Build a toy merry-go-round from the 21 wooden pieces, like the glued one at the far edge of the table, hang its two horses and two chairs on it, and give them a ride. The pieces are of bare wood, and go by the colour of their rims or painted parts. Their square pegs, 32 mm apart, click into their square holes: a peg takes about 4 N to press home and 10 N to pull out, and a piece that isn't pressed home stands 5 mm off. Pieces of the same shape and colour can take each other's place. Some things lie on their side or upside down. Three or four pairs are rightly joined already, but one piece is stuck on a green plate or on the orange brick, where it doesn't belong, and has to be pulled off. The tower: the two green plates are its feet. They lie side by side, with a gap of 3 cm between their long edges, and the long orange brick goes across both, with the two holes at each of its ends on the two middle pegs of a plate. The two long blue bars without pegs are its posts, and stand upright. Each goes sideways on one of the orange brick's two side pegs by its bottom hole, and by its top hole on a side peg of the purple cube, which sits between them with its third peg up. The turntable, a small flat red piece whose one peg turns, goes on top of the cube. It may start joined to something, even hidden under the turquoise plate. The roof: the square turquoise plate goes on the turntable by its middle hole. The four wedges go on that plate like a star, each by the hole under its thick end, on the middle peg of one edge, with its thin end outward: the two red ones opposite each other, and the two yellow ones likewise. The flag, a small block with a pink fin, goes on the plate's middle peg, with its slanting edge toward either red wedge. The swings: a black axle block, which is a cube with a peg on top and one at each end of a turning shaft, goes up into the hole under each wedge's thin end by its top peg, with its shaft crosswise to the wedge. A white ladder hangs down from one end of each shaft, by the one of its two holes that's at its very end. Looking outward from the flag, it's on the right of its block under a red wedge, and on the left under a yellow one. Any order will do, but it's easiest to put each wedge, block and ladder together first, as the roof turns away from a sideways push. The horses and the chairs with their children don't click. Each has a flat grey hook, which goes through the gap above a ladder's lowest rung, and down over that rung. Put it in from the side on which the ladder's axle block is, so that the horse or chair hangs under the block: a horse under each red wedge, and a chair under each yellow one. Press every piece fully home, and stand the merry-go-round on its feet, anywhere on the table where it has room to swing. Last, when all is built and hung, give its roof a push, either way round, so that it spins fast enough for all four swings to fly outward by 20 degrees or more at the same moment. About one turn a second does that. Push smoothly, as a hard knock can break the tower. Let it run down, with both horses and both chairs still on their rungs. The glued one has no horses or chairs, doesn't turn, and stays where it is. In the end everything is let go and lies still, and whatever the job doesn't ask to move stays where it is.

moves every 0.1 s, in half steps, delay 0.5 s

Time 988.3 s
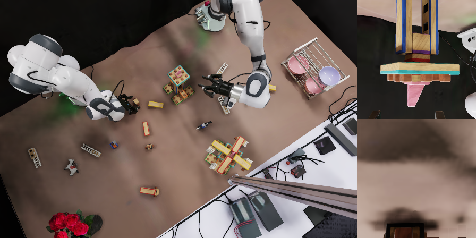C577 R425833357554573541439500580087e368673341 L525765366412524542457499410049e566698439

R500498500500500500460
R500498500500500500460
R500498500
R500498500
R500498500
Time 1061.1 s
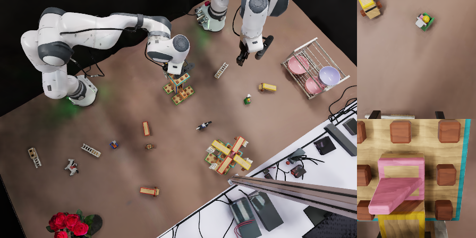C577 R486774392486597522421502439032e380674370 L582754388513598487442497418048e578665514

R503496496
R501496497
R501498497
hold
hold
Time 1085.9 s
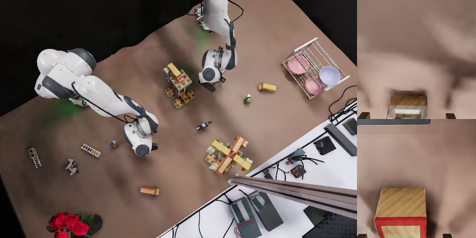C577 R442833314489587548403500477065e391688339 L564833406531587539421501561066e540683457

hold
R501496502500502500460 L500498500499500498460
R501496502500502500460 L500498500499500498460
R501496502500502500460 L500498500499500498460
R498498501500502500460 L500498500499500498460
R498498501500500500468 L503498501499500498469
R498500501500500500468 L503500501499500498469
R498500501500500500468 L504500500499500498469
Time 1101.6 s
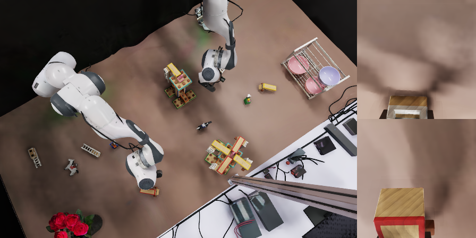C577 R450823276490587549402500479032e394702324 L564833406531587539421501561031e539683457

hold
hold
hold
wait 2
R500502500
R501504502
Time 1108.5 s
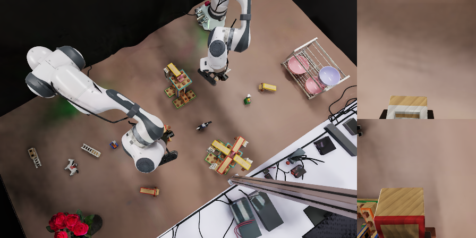C577 R479773297515586548414535464032e381681339 L554785381518598507431507572031e557666483

R580394545502488477490 L459398445486518516490
R580394545500488478490 L459400445486518516490
R582394544500488478490 L458398443486518516490
R582394544499488476490 L457396441486518516490
R575406538500488478490 L458396438484518517490
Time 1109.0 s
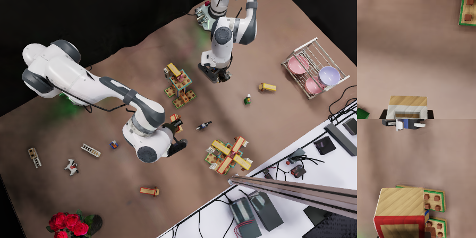C577 R491755306525583549422548459032e379678342 L551767369512599493437513577031e560665487

R569420530502490481490 L460396437484518517490
R555442520502492486490 L462406441487518513490
R545462509502494490490 L465422448488516513490
R538480501502494495490 L469442455493512508490
R531494496 L471460461495510507490
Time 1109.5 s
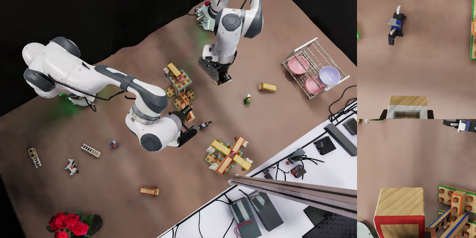C577 R506734316535578551435560453032e380678344 L544745355501598478444519581031e561665488

R530502492 L475472463498510505490
R526506489 L477478467498510505490
R524506490 L479482472500508504490
R522504491 L481486476501508502490
R520502490 L485494483501506502490
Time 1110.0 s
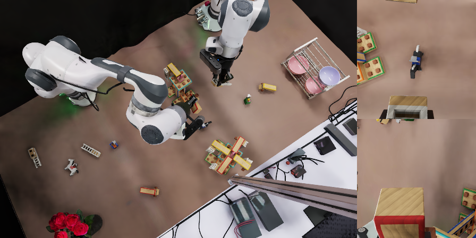C577 R512723322540575553442565451032e380678345 L540728347491594467449524582031e561665488

R520498490 L485494483501506502490
R517494489 L483494484502506504490
R513486491 L482492482502506504490
R506482495 L484492481502506504490
R500482500 L485496483501506502490
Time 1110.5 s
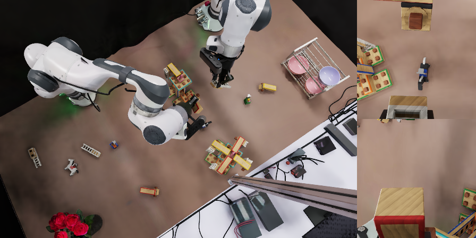C577 R513724322539575553442565450032e382679344 L538722342488593465450525583031e560665486

R497488504 L487500487503506501490
R496496504 L488504490503506501490
R496502504 L488506490503504501490
R495502503 L489508492
R495502503 L489508492
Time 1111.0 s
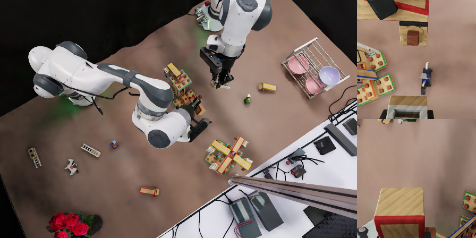C577 R516724320539575554443566450032e385682342 L537720341487592463451526583031e559665485

R495504503 L489506492
R495504503 L490504494
R495502503 L494500496
R495502503
R496500502
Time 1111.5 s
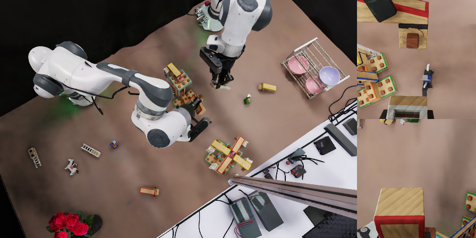C577 R516723320539574554443566450032e385682342 L537720340486592463452526583031e559666485

R496498502 L502498504
R496498502 L502500504
R496498502 L500500504
L500500504
L500500504
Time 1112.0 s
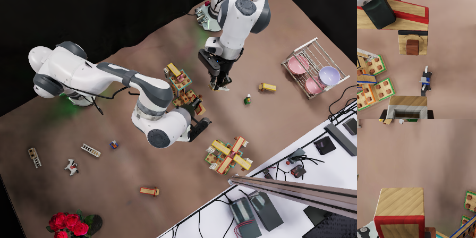C577 R516723320539574554443566451032e385682342 L536720339486592464453525584031e557666483

L500500504
R504502496 L500500504
R504502496 L500500504
R503502496 L500500504
R503502496 L500500504
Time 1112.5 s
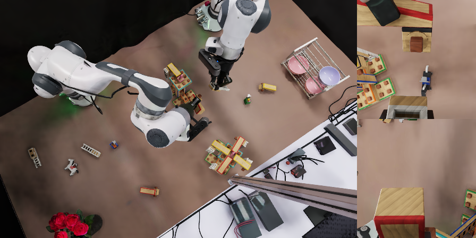C577 R515723321539574554443566451032e384681342 L536720339486592464452525584031e557666483

R503502496 L500500504
L500500504
L500500504
L500500504
L500502504
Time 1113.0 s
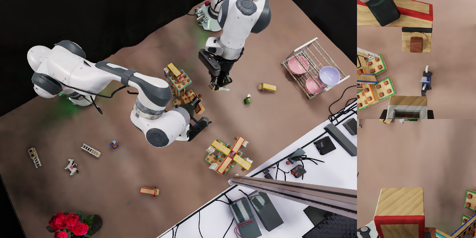C577 R515723321539574554443566451032e384681342 L536720339486592464452525584031e557666483

hold
hold
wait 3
L487496493
L477494489
L463492480
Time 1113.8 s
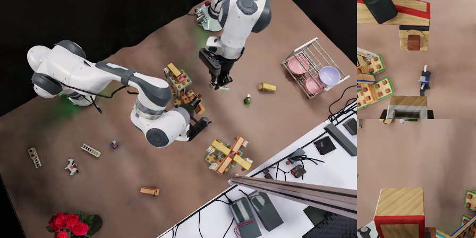C577 R515723321539574554443566451032e384681342 L536720340485592465452525584031e558666483

L455490473
L463490471
L469500464
L474510462
L479512463501494497490
L482514464501494497490
L482514464501494497490
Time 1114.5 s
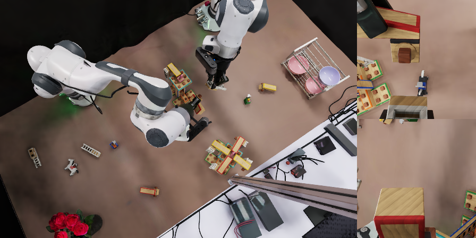C577 R515723321539574554443566451032e384681342 L531719340484592464454525585031e557666483

L486510467500494500490
L487508469500494500490
L488508468499494498490
L489508470499494498490
L488508468499494498490
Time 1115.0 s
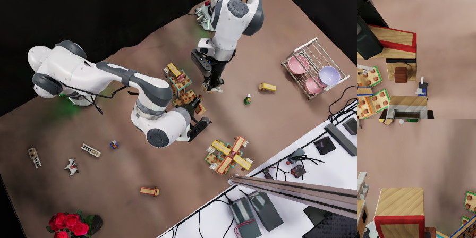C577 R515723320539575554443566451032e384681342 L527721338484592465455525586031e555667481

L491508469499494498490
L491506469499492498490
L494504470497492499490
L495502471497492499490
L495502471497492499490
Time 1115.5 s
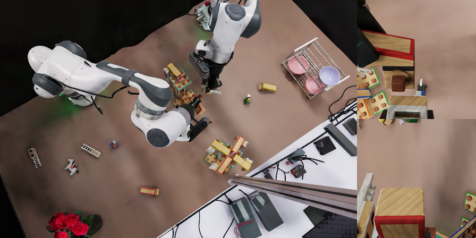C577 R516723320539575554443566450032e384681342 L526722337484592465456525586031e554668479

L496502473498492501490
L495502476
L497502481
L500502487
L504500494
